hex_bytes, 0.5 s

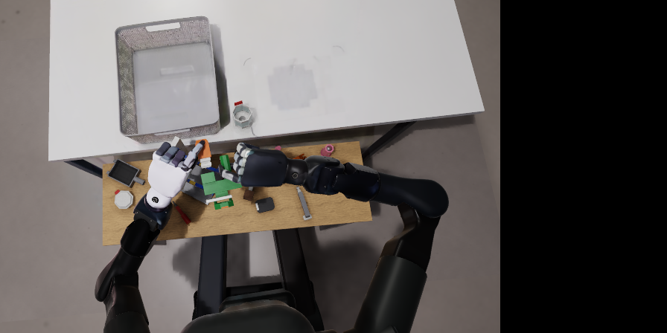R -60 751 172, -79 61 -1, -58 -76 -30, 17, tips -54 93 159, -59 132 171, -48 91 112, -66 101 104, -85 106 97. L -105 732 213, 60 5 80, 14 -99 -5, 26, tips -5 95 163, -6 148 169, 13 109 112, 26 107 111, 47 108 113. Camera 1061, -1 97 22, 100 1 0

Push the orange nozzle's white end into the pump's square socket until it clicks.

800800800800800800FFF8008008008008008008008008008008008008008008007A87E87AF80B7F47E8FFF800800800800800800800800800800800800800800800
